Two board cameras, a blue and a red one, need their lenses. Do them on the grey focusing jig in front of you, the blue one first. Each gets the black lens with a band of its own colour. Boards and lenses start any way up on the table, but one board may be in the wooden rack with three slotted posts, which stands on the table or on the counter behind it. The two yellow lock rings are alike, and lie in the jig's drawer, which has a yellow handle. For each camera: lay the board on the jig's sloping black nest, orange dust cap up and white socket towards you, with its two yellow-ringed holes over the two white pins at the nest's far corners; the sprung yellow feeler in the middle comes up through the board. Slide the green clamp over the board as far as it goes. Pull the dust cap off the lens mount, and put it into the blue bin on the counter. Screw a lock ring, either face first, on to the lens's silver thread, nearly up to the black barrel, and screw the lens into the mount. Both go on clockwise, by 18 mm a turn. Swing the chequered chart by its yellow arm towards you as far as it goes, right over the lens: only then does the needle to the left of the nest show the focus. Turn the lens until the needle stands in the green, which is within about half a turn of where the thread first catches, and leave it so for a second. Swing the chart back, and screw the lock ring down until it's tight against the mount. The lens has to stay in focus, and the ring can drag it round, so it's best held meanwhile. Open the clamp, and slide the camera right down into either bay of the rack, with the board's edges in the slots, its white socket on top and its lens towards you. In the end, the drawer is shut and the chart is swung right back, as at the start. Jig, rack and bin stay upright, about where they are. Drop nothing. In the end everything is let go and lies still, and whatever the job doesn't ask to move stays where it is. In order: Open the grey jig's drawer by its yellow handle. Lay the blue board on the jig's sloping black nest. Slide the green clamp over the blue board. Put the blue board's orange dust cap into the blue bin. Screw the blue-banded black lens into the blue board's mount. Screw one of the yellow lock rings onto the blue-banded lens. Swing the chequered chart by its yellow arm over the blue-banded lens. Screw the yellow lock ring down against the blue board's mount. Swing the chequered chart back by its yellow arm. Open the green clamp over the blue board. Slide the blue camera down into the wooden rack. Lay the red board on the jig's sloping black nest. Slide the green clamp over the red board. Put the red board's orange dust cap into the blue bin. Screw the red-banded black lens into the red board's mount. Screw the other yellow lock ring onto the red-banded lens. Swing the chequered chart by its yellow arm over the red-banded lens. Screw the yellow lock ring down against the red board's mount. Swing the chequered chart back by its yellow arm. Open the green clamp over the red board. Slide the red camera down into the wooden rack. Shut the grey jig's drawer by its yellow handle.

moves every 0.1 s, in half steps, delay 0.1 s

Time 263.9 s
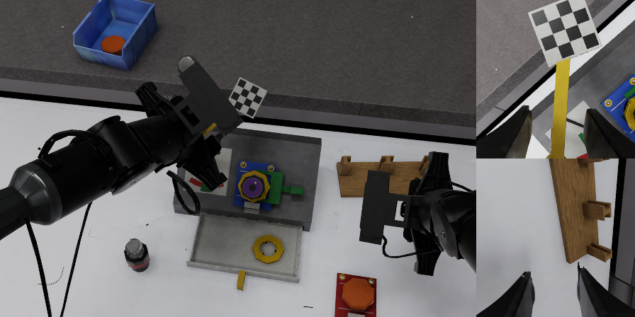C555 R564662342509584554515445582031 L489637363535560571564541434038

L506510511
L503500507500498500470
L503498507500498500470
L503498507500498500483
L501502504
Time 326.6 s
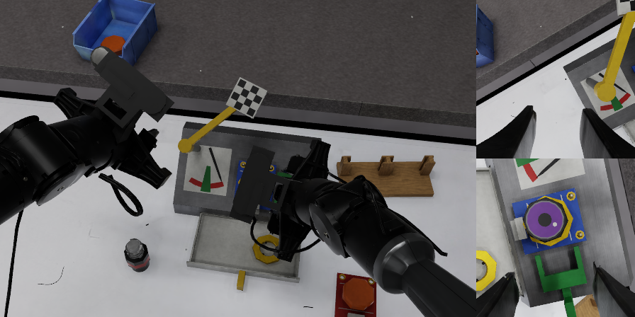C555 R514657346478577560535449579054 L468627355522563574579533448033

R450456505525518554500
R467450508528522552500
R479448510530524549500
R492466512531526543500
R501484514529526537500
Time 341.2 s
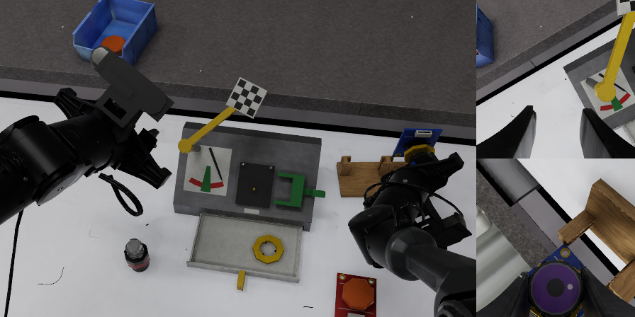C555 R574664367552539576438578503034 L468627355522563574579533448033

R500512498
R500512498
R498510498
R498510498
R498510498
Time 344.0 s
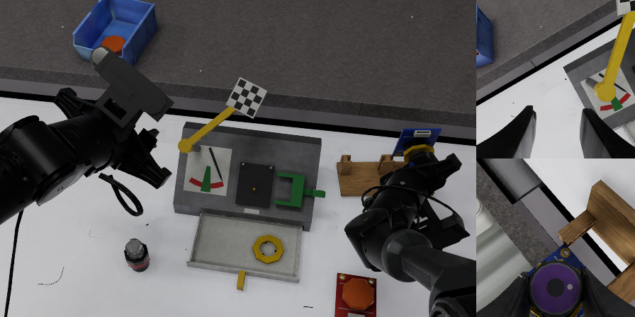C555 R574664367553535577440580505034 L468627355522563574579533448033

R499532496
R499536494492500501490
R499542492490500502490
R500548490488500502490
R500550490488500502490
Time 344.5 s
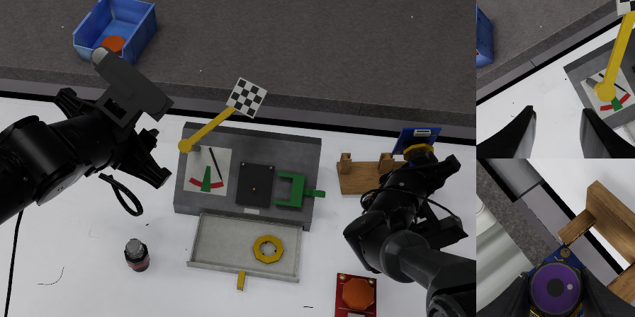C555 R574664368553533578440580507034 L468627355522563574579533448033

R500548490488500502490
R500548490488500502490
R500548490488500500490
R500548490486500501490
R500548488486500501490
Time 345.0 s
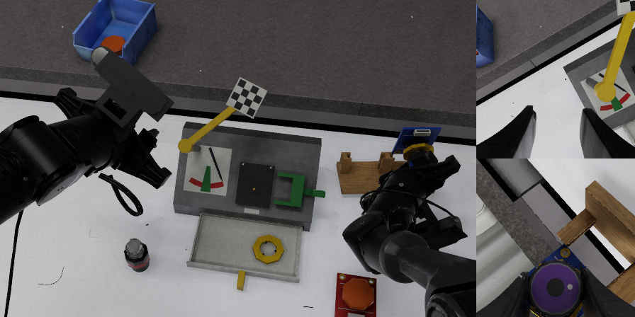C555 R574664368553532578440579508034 L468627355522563574579533448033

R500548488486498501490
R500546488486498501490
R500548488486500503490
R500548488486500501490
R500548488486500501490
R500548488486500501490
R500546488486498501490
R500546488486498501490
R500500500500500500490
hold
R500506498
R500506498
R500506498
R500506498
R500506498
R500506498
R502506498
R502506498
R501508496494500501490
R501510494492502501490
R500506492490502502490
R500504490488500502490
R500502492488500500490
R500498492488500500490
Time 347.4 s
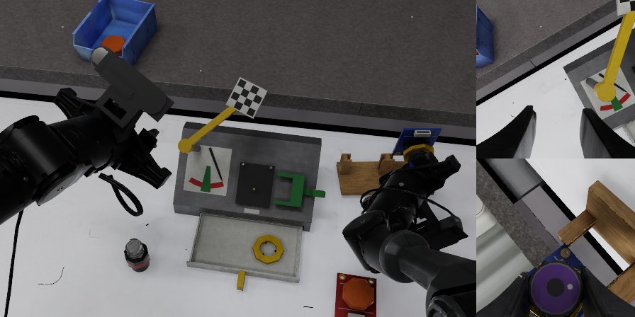C555 R574664367553534577440580506034 L468627355522563574579533448033

R501494494490500500490
R499492494492498500490
R499486494
R499482492
R500484492
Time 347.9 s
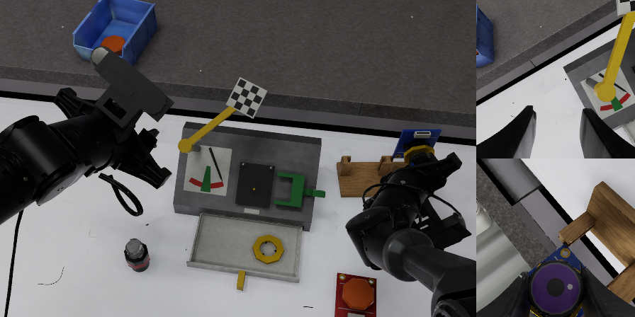C555 R574665366553539576440580501034 L468627355522563574579533448033

R502472500506502499490
R505460505510504498490
R507456507512504498490
R507456507511504496490
R507456507512504498490
R505458507512504498490
R505460507509504496490
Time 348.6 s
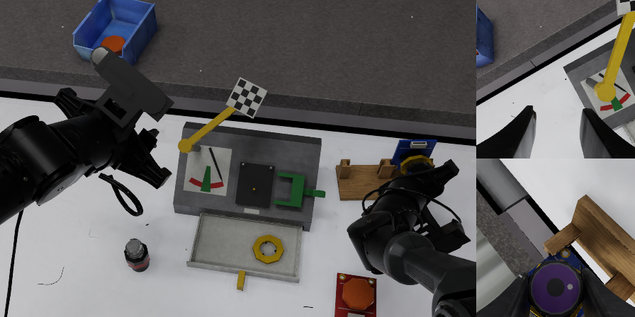C555 R574668365551543574439579497034 L468627355522563574579533448033

R505464505509504496490
R505472505508502499490
R503482506506502499490
R503490506
R501494504
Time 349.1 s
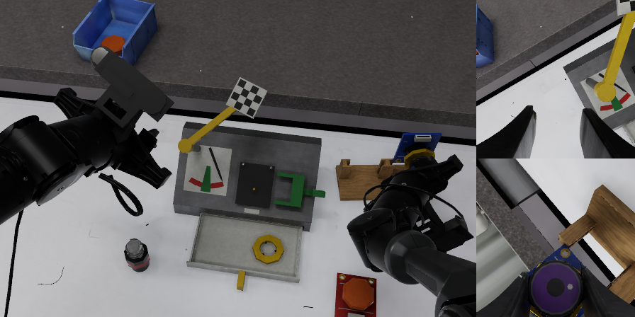C555 R574664365553540575440580500034 L468627355522563574579533448033

R500498502
R500502502
hold
R500502498
R497504496
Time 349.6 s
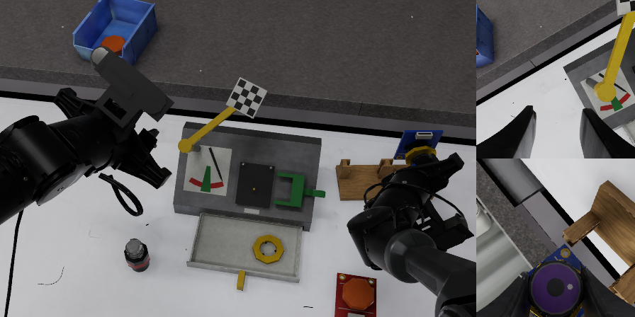C555 R574663365553539575440580501034 L468627355522563574579533448033

R497504493500498500490
R496504491
R496504491
R497504493
R497504494
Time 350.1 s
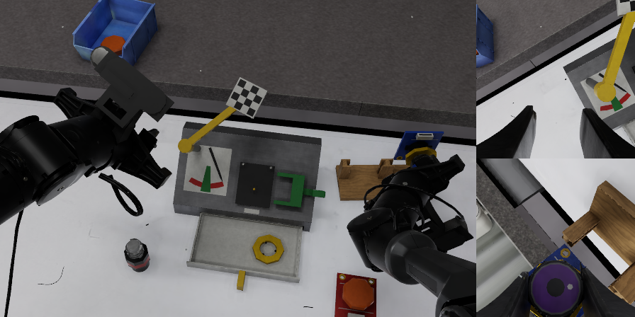C555 R574663365553539575439579502034 L468627355522563574579533448033

R497504494
R499504494
R499502496
hold
hold
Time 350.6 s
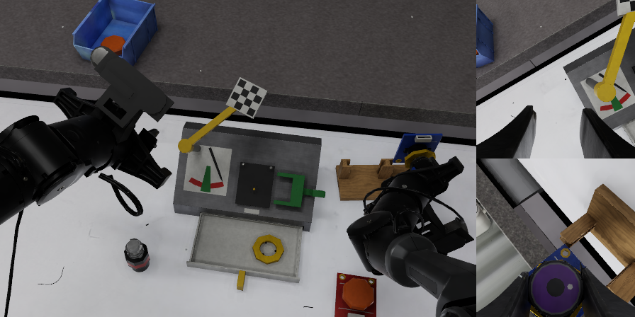C555 R574663364553539576440580501034 L468627355522563574579533448033

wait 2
R498500498
R498502500
R498504500
R500508500
R500512500
R500518500
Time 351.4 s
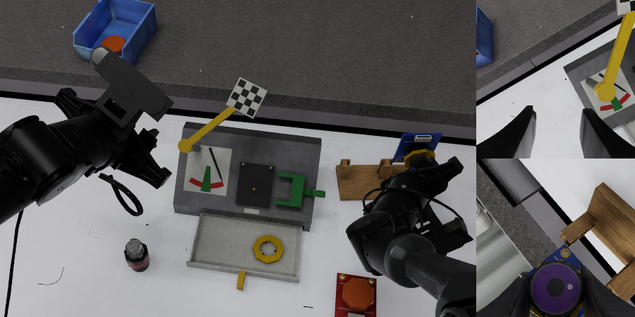C555 R574663364553538576440580502034 L468627355522563574579533448033

R500524500
R500524500
R500520498
R502516498
R502514498
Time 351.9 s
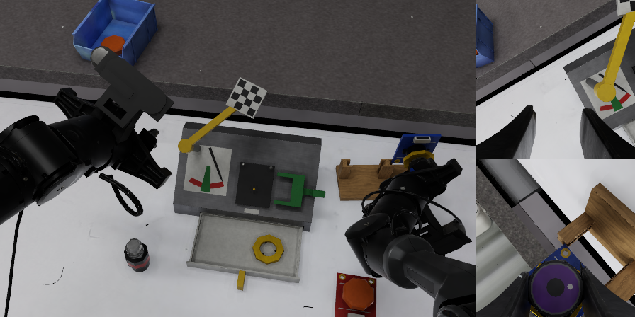C555 R574664364552538576439579502034 L468627355522563574579533448033

R502514500
R502514500
R502512500
R502508500
hold
hold
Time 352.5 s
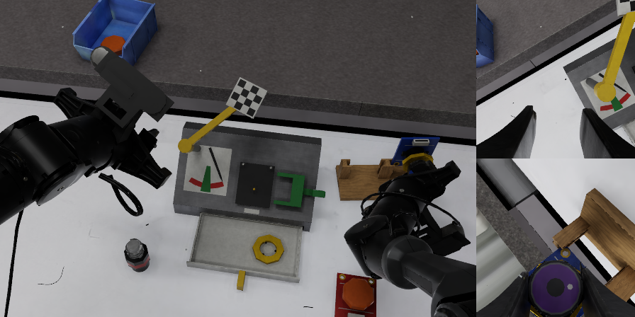C555 R574666364553539576440580501034 L468627355522563574579533448033

hold
R500504502
R500510502500500498490
R500518502
R502526502
R500518502
R500514502
R502510500
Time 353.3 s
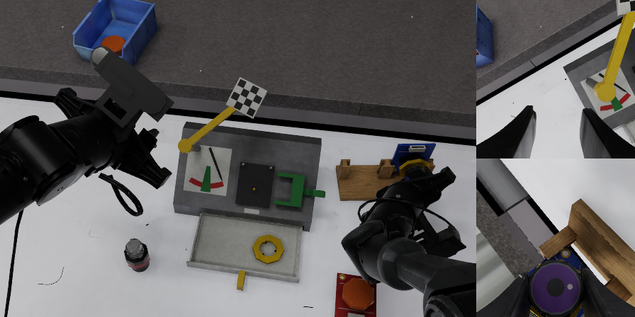C555 R573670364553539576440580500034 L468627355522563574579533448033

R502510500
R502510500
R502514500500500502490
R502514498
R502510498
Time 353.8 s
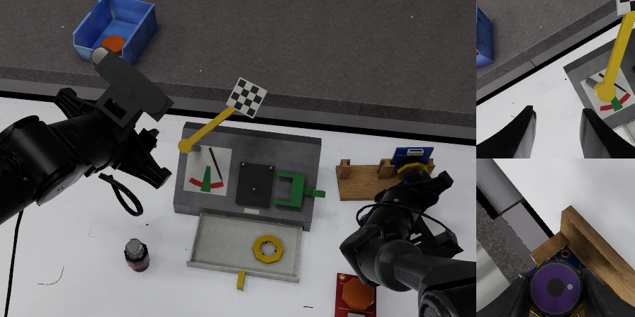C555 R573673364552539576440580501034 L468627355522563574579533448033

R502504498
hold
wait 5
R502502498498502500514
R502502498498502500514
R500502498498502500512
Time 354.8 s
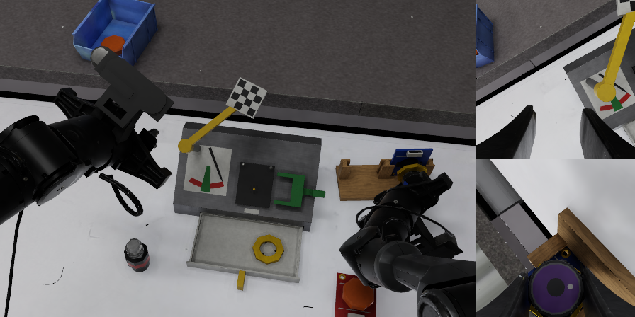C555 R573673364552539576440580501040 L468627355522563574579533448033

hold
hold
hold
R488500482
R477502464496502501500
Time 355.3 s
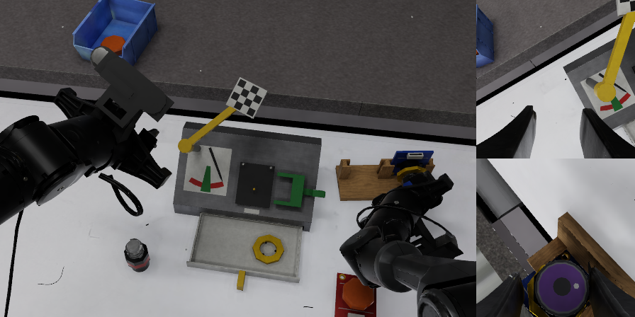C555 R574674364553539575440580501046 L468627355522563574579533448033

R464500448492498501532
R454496441491496504532
R445476445487482508519
R439460448484472511500
R432446454484462513500
